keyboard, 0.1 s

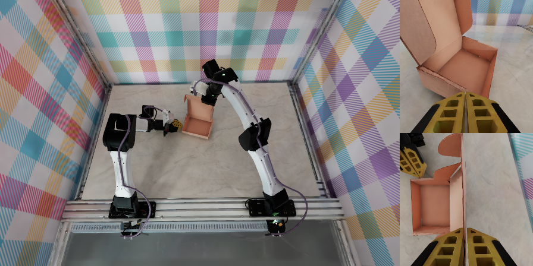R 17 778 637, -31 91 29, 28 -20 94, 1. L -115 916 577, 96 24 10, 11 -2 -99, 0. Camera 963, -1 86 50, 100 1 0

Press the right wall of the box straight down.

R> x1
